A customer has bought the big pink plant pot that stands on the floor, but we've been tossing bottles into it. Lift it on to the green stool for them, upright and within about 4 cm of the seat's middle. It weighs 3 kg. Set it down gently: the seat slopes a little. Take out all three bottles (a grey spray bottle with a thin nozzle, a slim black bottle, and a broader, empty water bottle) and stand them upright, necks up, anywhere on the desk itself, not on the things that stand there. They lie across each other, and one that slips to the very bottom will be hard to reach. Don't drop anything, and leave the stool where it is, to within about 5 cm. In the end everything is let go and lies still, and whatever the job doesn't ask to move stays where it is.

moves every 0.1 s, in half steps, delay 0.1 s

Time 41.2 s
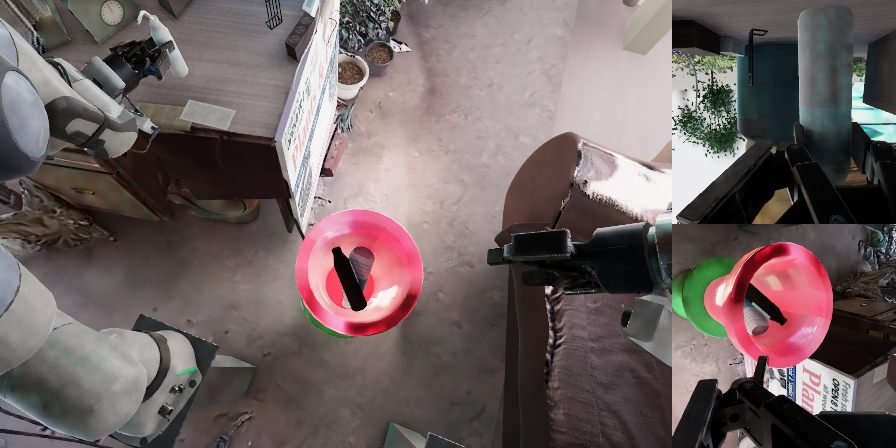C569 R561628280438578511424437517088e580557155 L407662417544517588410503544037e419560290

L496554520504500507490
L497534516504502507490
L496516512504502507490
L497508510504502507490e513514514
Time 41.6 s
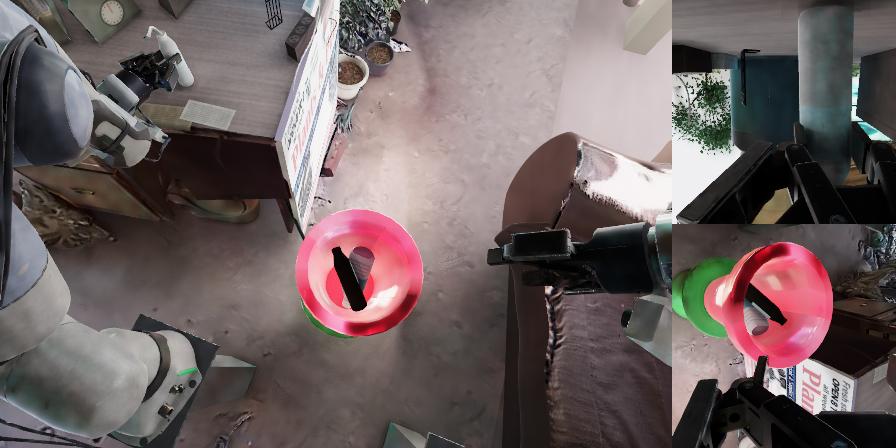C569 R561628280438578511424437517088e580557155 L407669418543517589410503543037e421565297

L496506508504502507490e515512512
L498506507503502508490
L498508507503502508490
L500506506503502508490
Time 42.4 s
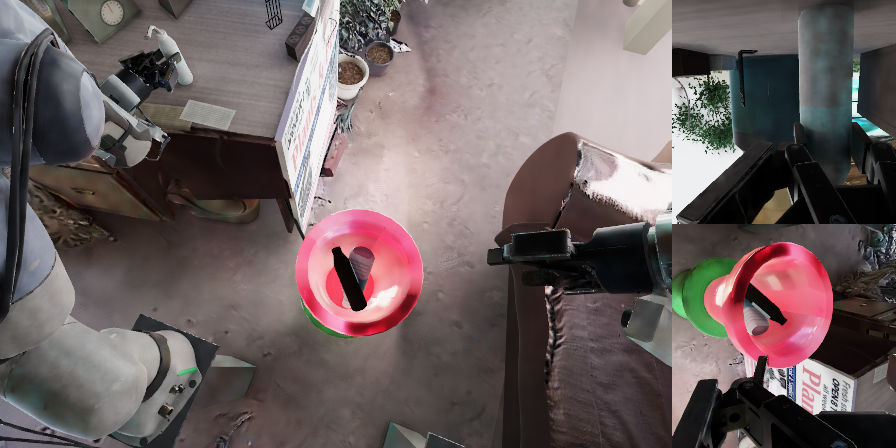C569 R561628280438578511424437517088e580557155 L407669420543516589410499544037e423567299

L499506498
L499506496
L499506496
L499506496
L499506496
L499506496
L499506496
L499506496498500501540
L499506496498500501540
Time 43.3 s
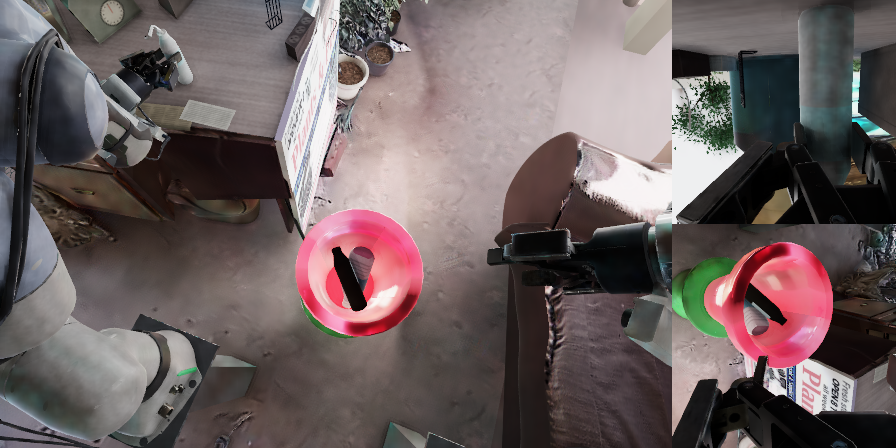C569 R561628280438578511424437517088e580557155 L407669420544516589410499544037e423567299

L499506496498500501540
L499502498500500500540
L500492500500500500532
L501484502501500497519
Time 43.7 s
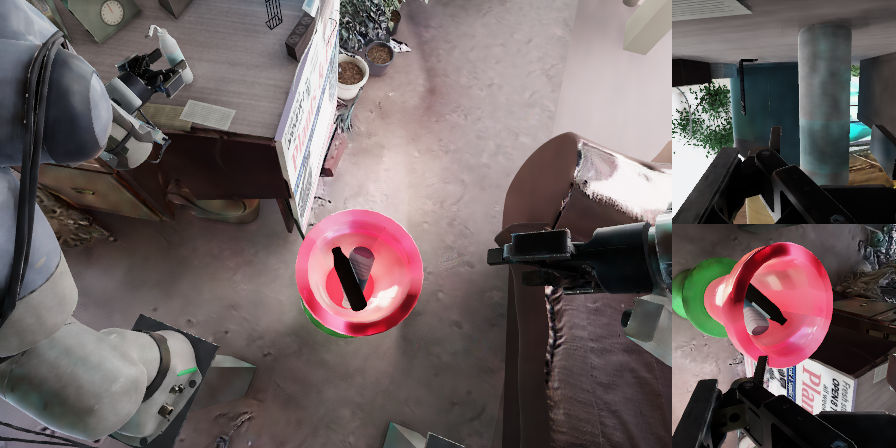C569 R561628280438578511424437517088e580557155 L407672419543518588410499544082e423568300

L501484504501500497507
L501484504
L501484502
L503486501
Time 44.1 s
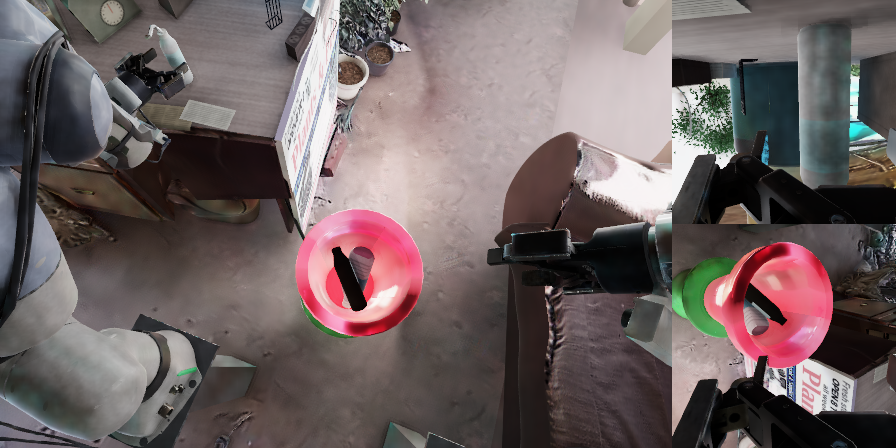C569 R561628280438578511424437517088e580557155 L407671420543518588410499544088e423568300

L502490499
L499494498
hold
L499504496
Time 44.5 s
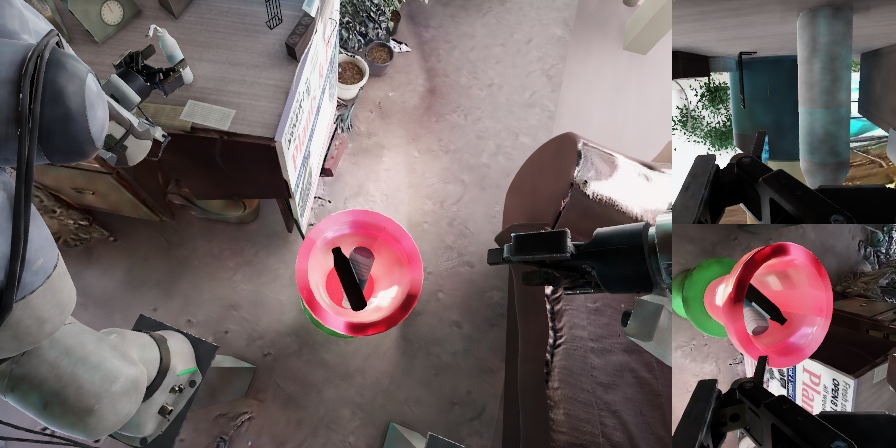C569 R561628280438578511424437517088e580557155 L407670420543516589410499544088e423567299

L501504496
L501504496
L491496474
L479486450
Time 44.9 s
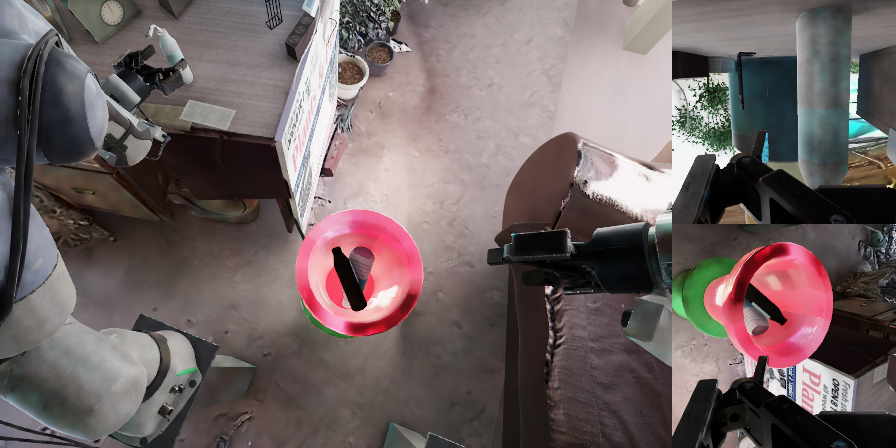C569 R561628280438578511424437517088e580557155 L406670420543517589410500544088e422566298

L470476430
L466466414
L487466418501508502500
L509470427499514504500
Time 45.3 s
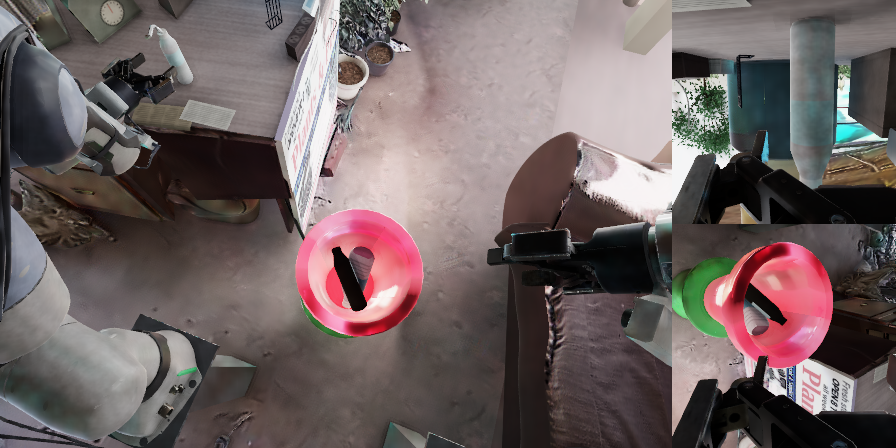C569 R561628280438578511424437517088e580557155 L401668410542519589410501543088e419563294

L547476422491530511500
L574484413483544518500
L602486395475556526500
L620482383471562527500
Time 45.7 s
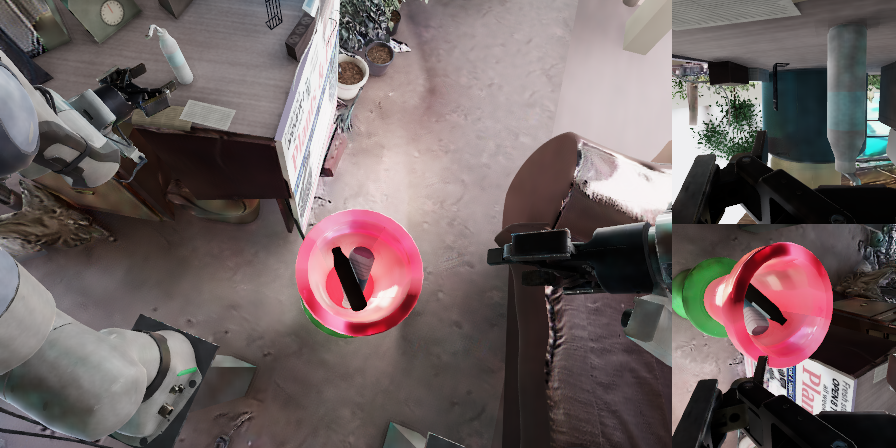C569 R561628280438578511424437517088e580557155 L409668398556530577419500559088e415557283

L635480375472564531500
L640480372475564532500
L643482368479562532500
L643484368480562534500
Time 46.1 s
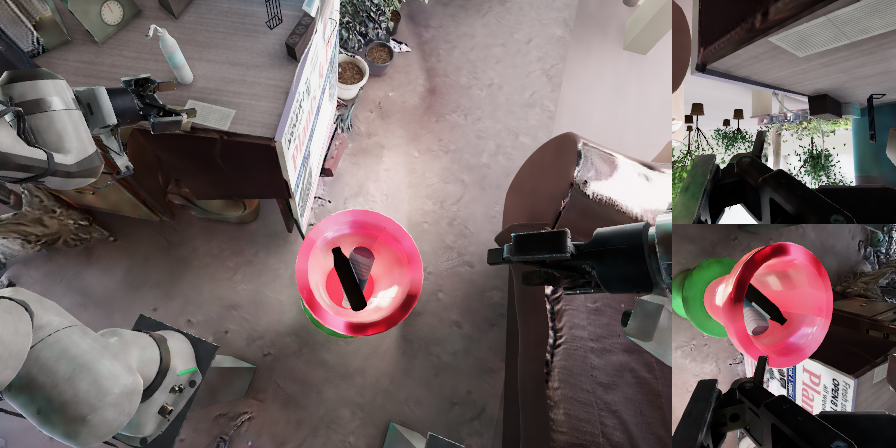C569 R561628280438578511424437517088e580557155 L429667380571551548444500583088e409551268

L643488368485562537500
L642488371488562538500
L638490372493562541500
L635494371493562542500
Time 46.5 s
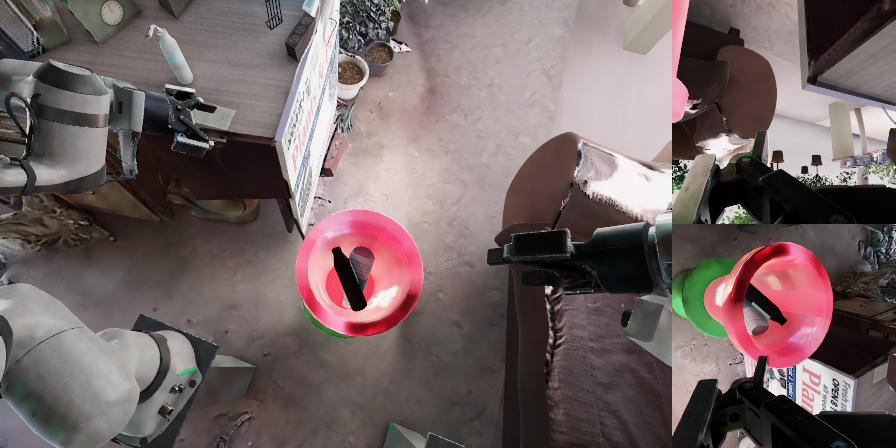C569 R561628280438578511424437517088e580557155 L451666360570569518475500597088e404549255

L634496374498562543500
L632498374500560544500
L630502375505562545500
L630504375507562544500
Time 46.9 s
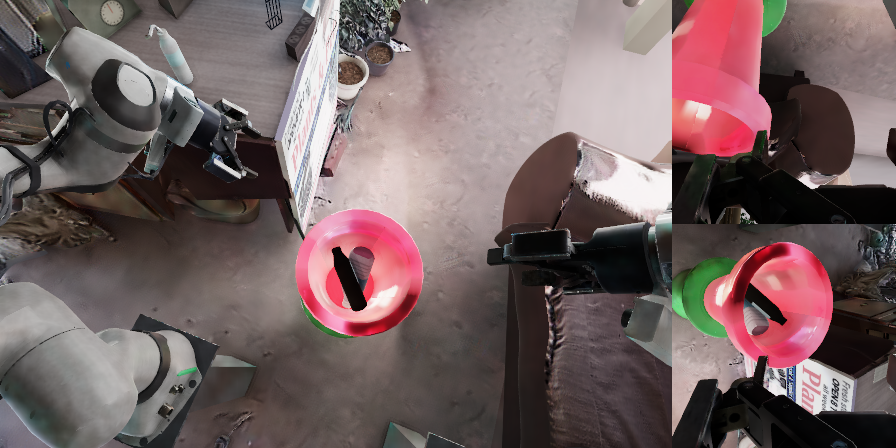C569 R561628280438578511424437517088e580557155 L471666340556583496508499600088e404548248

L630506375511562545500
L629506376513564544500
L629506377517566545500
L631506381519566544500
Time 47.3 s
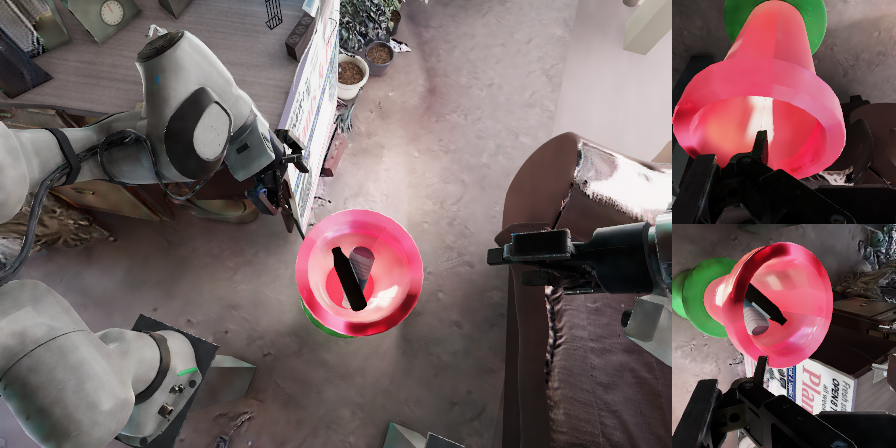C569 R561628280438578511424437517088e580557155 L491666321533594489541497591088e408548244

L633510382524568545500
L636518384526572546500
L628530397528570543500
L621538408528568539500
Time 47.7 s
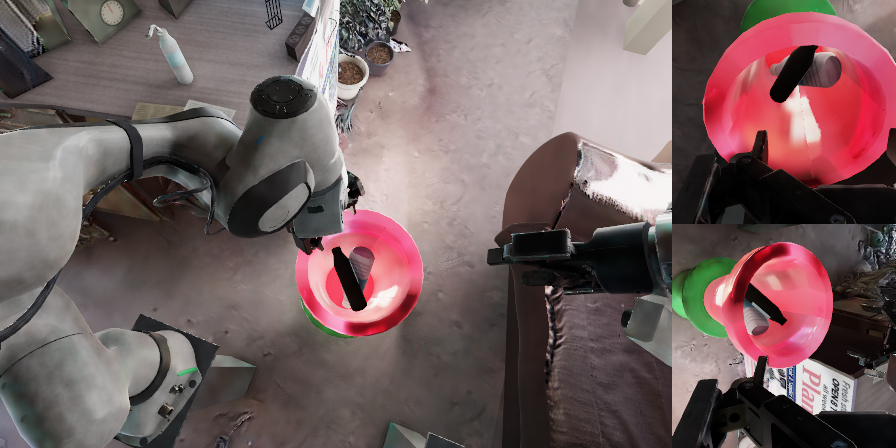C569 R561628280438578511424437517088e580557155 L509665302509600498571495570088e414548244

L592546437521554531500
L569550460515542525500
L541540484508524516500
L523528499502512512500
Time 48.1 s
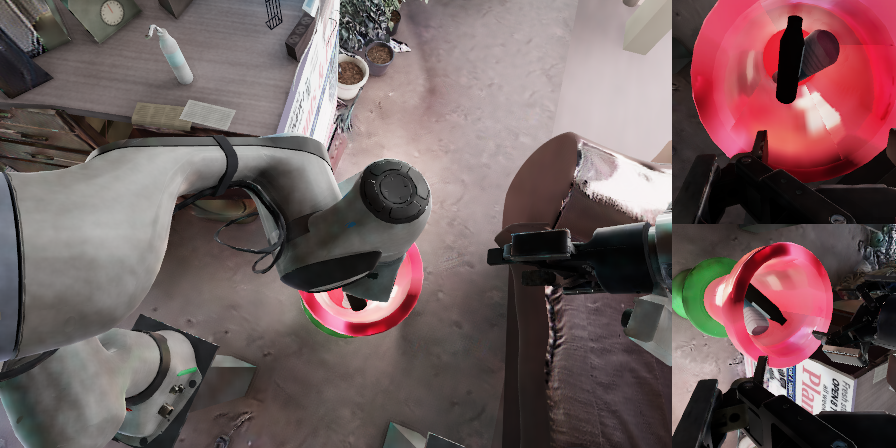C569 R561628280438578511424437517088e580557155 L520670292499600509587496550088e423548247

L514518504501504508500
L511512502500502506500
L511510501
L511510501
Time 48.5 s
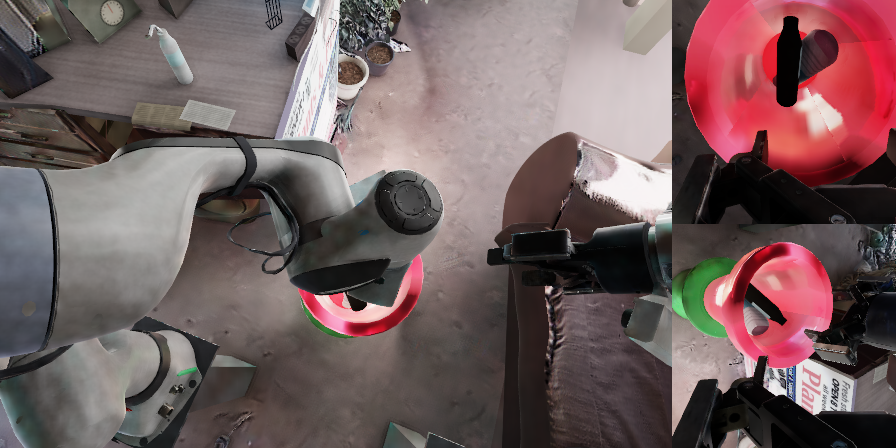C569 R561628280438578511424437517088e580557155 L521671293498599510588497548088e425549249

L508510499
L508510497
L505508496
L503504497
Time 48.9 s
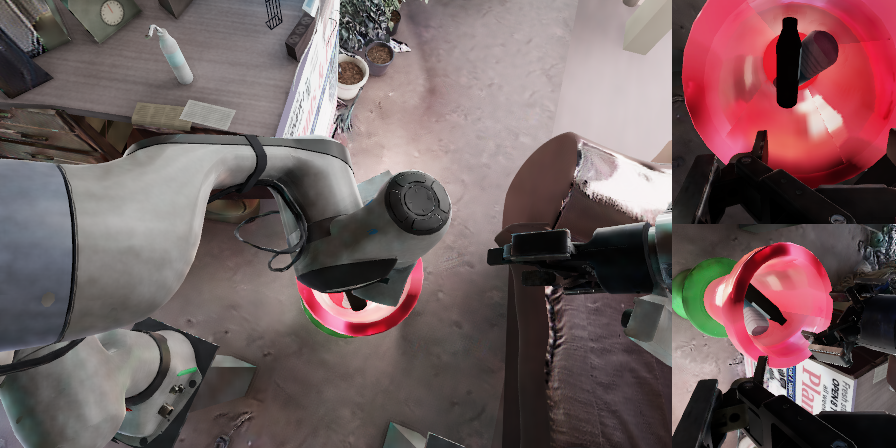C569 R561628280438578511424437517088e580557155 L522673293496599509588499548088e427549250

hold
L498496501
L496494501
L496496501
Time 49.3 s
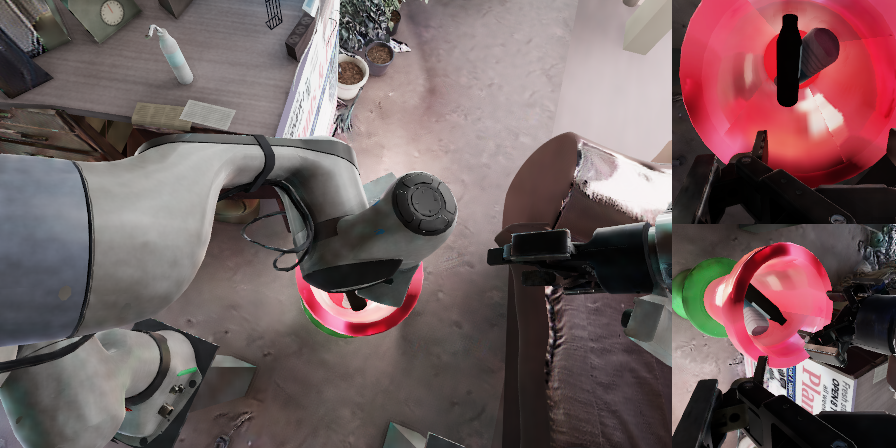C569 R561628280438578511424437517088e580557155 L523673293495599509588500548088e428549251

L494496500
L494496500
L494496500
L494496500
L494496500
L482514517504498507486
L471532531507496514486
L455558554513494525464
L449582566513494532477
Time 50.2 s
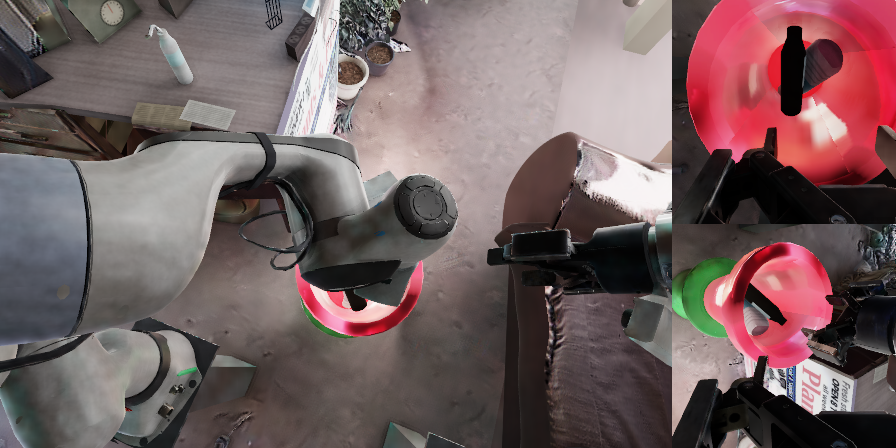C569 R561628280438578511424437517088e580557155 L518674296489598514587503549074e430550252

L451604572512494534475
L459616571509492533490
L476624559505494526500
L490628546503494520500
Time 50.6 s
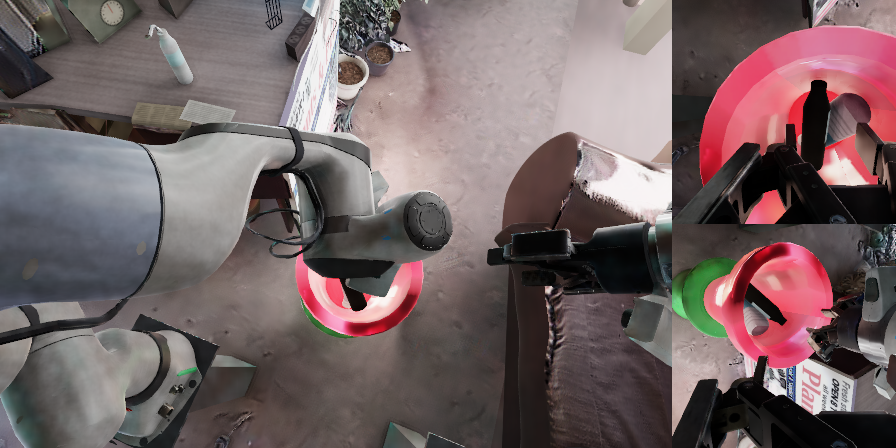C569 R561628280438578511424437517088e580557155 L509687306473594522584512553049e437552259

L502630531499498511500
L509630520
L515614512
L515596506
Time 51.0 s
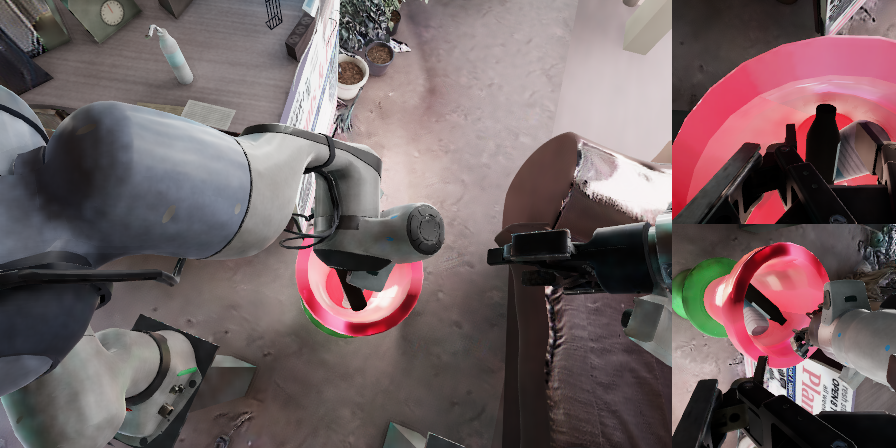C569 R561628280438578511424437517088e580557155 L506703310468592522583516554049e447558268

L516578503
L516568503
L515550501
L513536500
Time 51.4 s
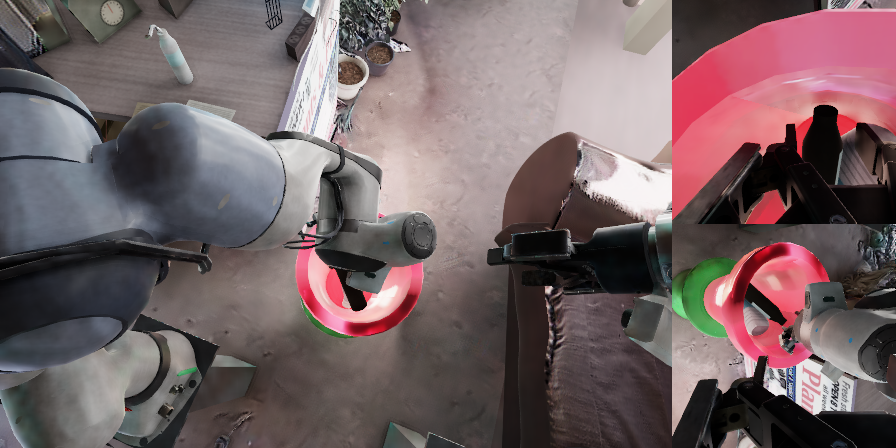C569 R561628280438578511424437517088e580557155 L506711311467592522583517554049e452562272

L513526500
L512520498
L512520498
L512520498
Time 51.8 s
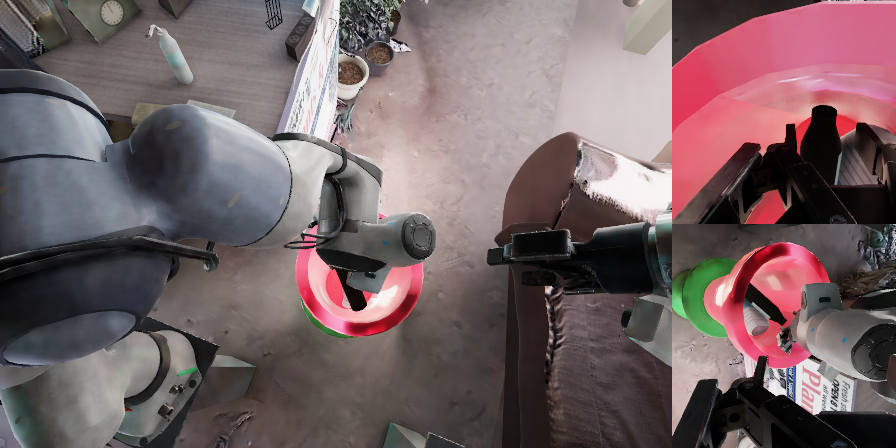C569 R561628280438578511424437517088e580557155 L507712311467592522583516554049e454563273

L509520497
L508516497
L504512499
L503504501
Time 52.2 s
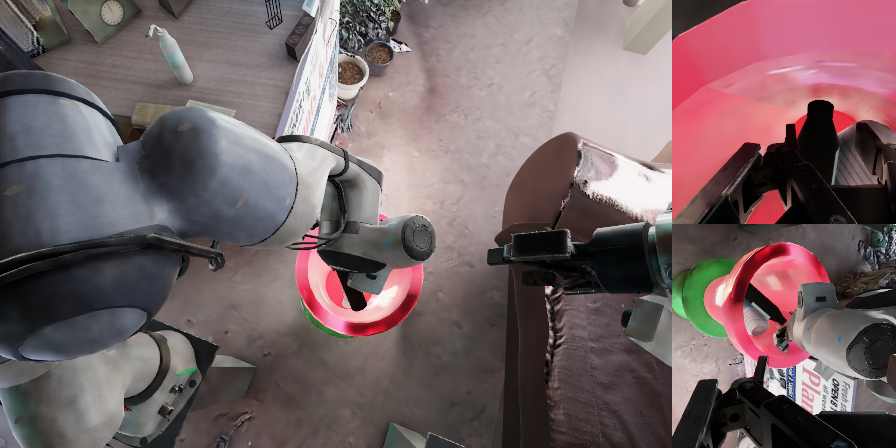C569 R561628280438578511424437517088e580557155 L508715311468592521583516553049e455564274

hold
L501496502
L498494501
L497496499
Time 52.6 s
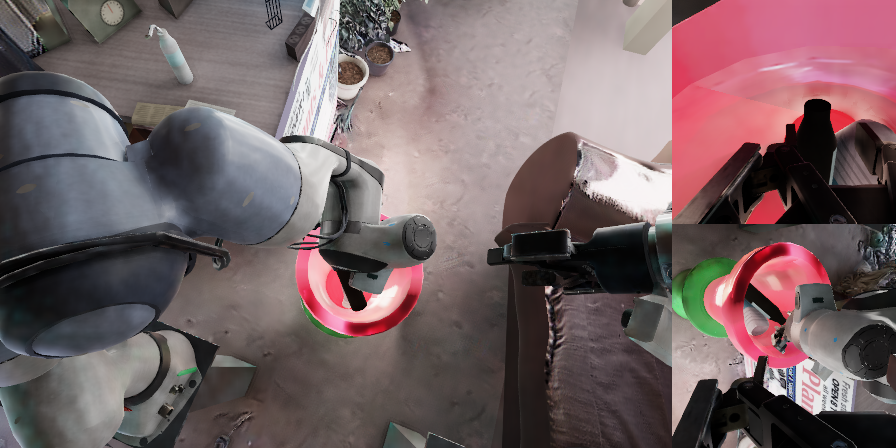C569 R561628280438578511424437517088e580557155 L508715311468592521583516553049e455565274

L497496499
L497496499
L497496499
L497496499
L497496499
L495504498500498500500
L495512498
L494520496
L492528496500496500500
L492538494
L492544496
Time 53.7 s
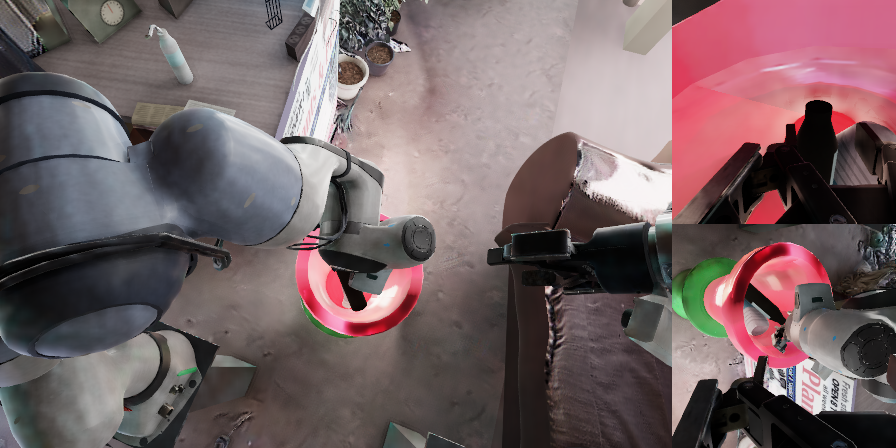C569 R561628280438578511424437517088e580557155 L508716311468592522582516555049e456566274

L491546499
L492546501
L491540503
L490536508
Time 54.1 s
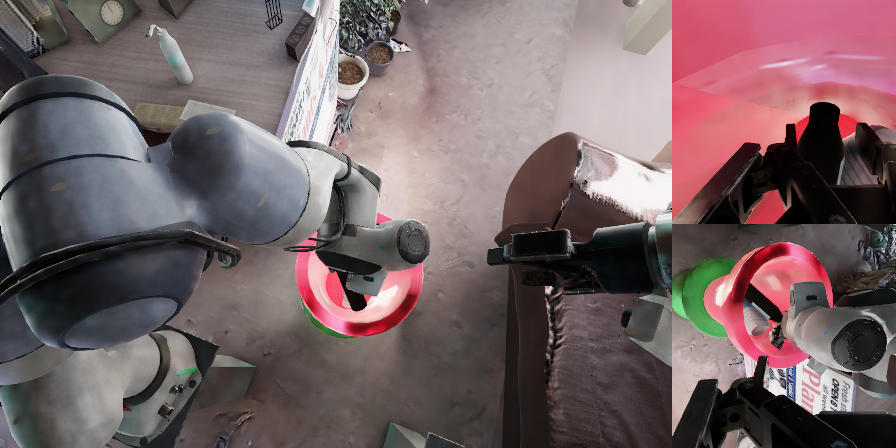C569 R561628280438578511424437517088e580557155 L506721311468592521582516555049e458567276

L491532510
L491532510
L494526506
L498522501
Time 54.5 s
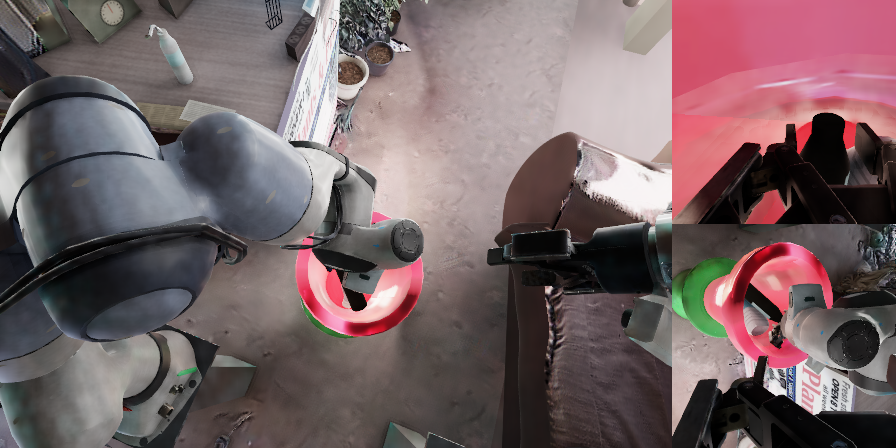C569 R561628280438578511424437517088e580557155 L505724313468592521582516555049e459569277

L498516501498500501460
L501514502500500500460
L501512502500500500460
L498512501498498501465
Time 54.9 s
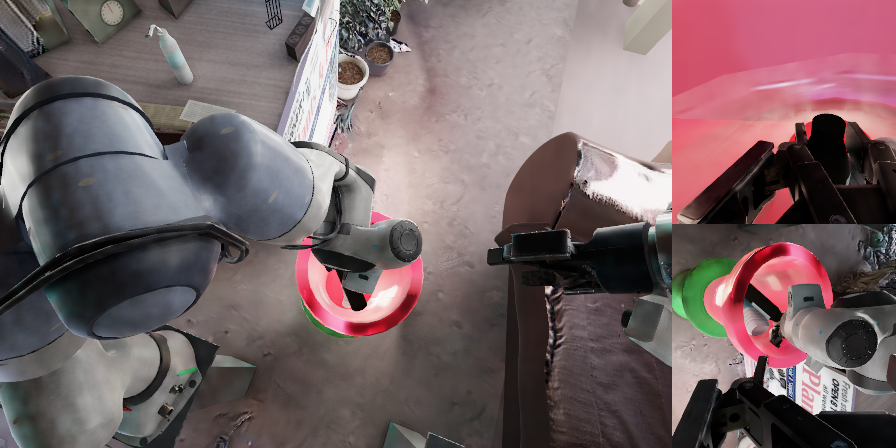C569 R561628280438578511424437517088e580557155 L505725313468592521582516555035e460569277

L498512501498498501466
L498512501498498501466
L498512501
L498512501
L498512501
L498512501
L498510501
L498510501
L498510501
L500510500
L499490498
L501468496
L502434493
L502400489
L505350484
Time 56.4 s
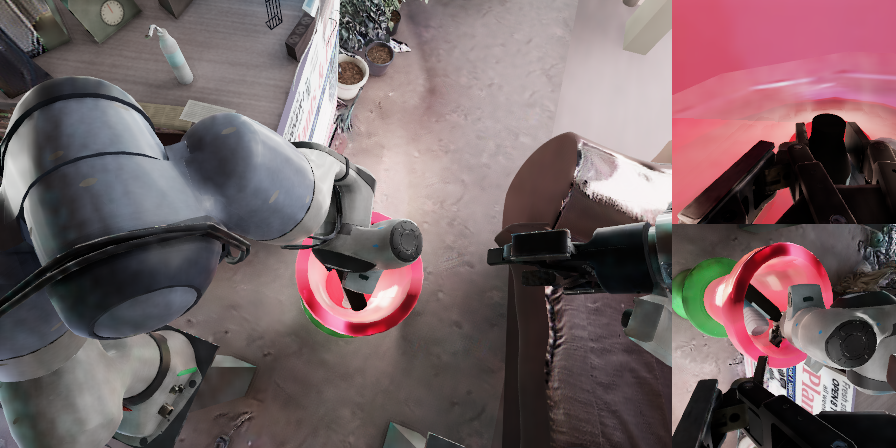C569 R561628280438578511424437517088e580557155 L505723313468592521582516555034e458567276

L505312477
L502288470
L496282463
L490288459
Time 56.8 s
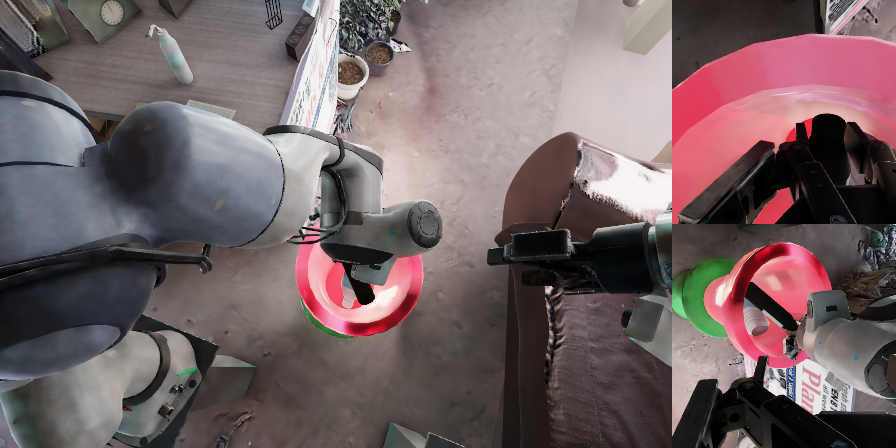C569 R561628280438578511424437517088e580557155 L508699314467592522581516557034e448559268

L487300456496504499490
L487334456493504498490
L488362460493504498490
L490410465491504499490
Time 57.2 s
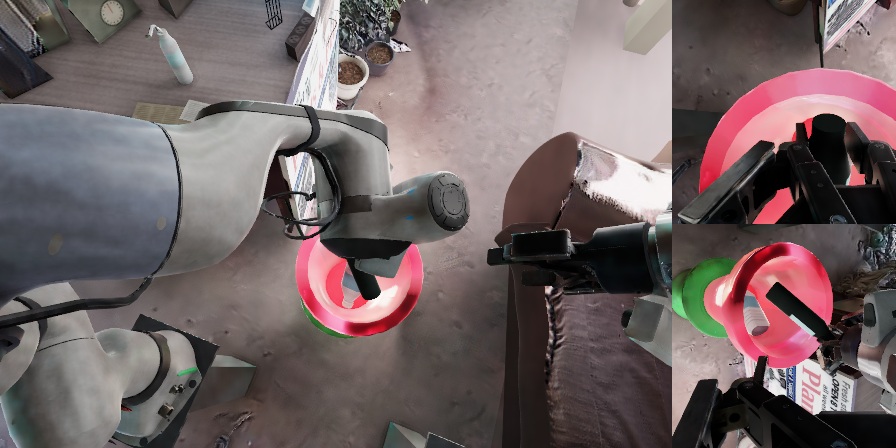C569 R561628280438578511424437517088e580557155 L508675311467592524581514557034e436552258

L492448471492504501490
L495472472492502501490
L497482472490502501490
L497484473490502501490
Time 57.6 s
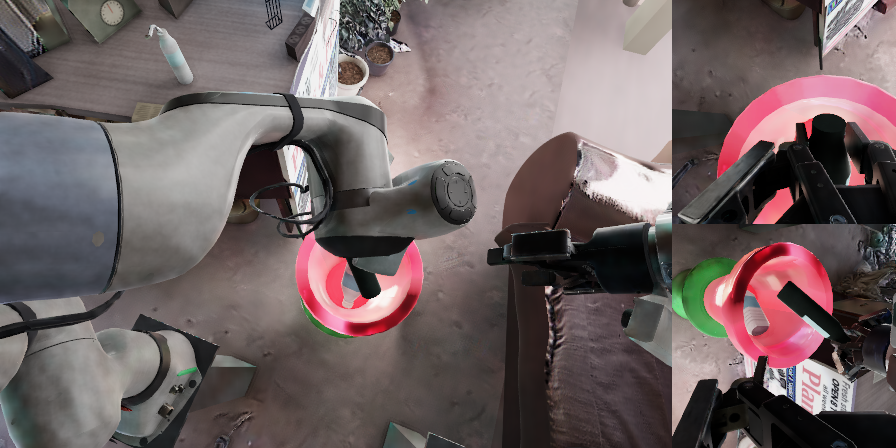C569 R561628280438578511424437517088e580557155 L507670311467591524581514556034e432550255

L499484473489502499490
L499482479494502500490
L500482487
L496484495
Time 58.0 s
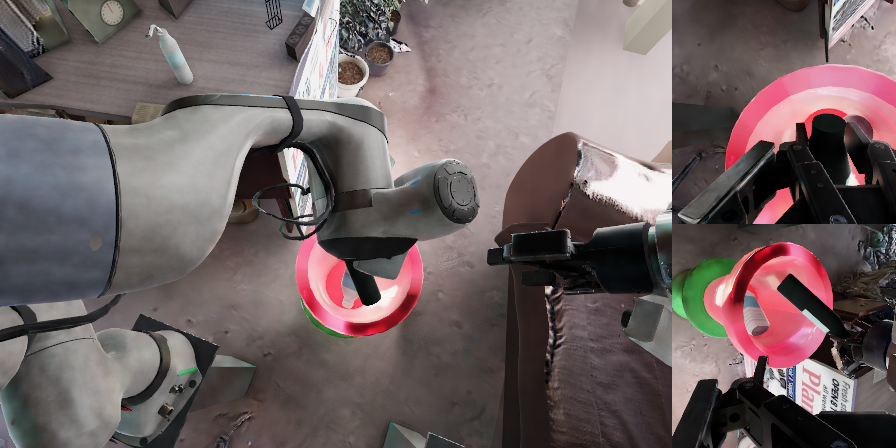C569 R561628280438578511424437517088e580557155 L508669307467592521582517555034e432550255

L496490499
L497496503
L497502503
L497506503
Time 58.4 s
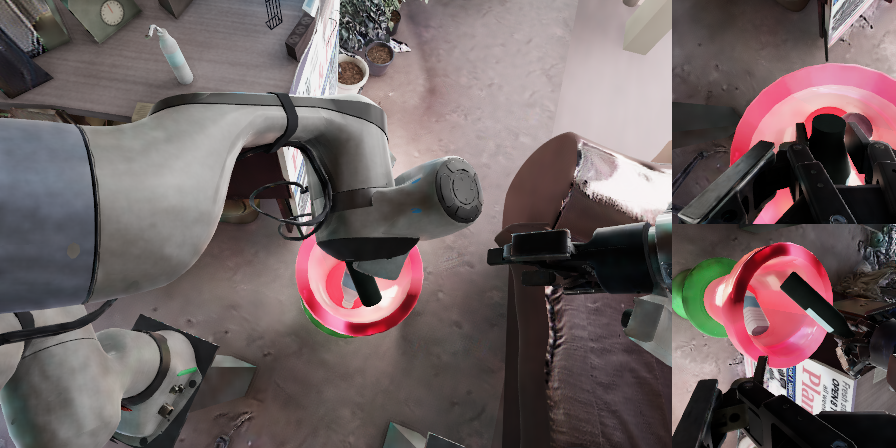C569 R561628280438578511424437517088e580557155 L507667307467592521582516555034e430550254

L498506501
L497506499
L499506498
L500504500
